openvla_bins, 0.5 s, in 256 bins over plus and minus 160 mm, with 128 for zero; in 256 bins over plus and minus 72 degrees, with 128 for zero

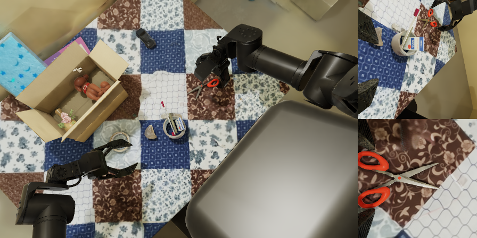R 124 -168 1065, -15 32 94, -71 -70 12, 94. L -154 123 855, 74 -14 66, 32 93 -16, 62. Camera 1015, 0 -17 -98

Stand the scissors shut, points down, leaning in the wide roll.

129 125 117 128 128 127 158 128 128 128 128 128 128 166
